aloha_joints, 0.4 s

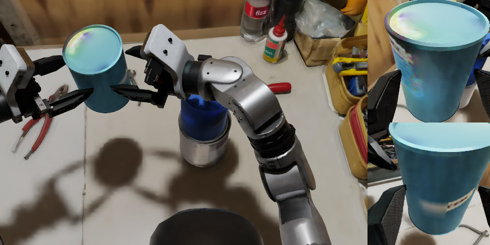R joints -91 -13 10 16 31 65 37, 352 118 343, 30 92 -26, 95 -30 2, 62. L joints -64 84 -16 17 -63 41 -65, 341 190 348, 56 -79 -25, -82 -58 -1, 64. Camera 7 24 864, 44 0 -90, 0 -100 -1
[-1.120, 1.472, -0.271, 0.298, -1.098, 0.714, -1.129, 0.78, -1.582, -0.222, 0.180, 0.280, 0.541, 1.133, 0.644, 0.75]

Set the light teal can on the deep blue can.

[-1.381, 1.342, -0.365, 0.298, -1.043, 0.852, -1.126, 0.71, -1.657, -0.299, 0.159, 0.348, 0.553, 1.131, 0.790, 0.68]
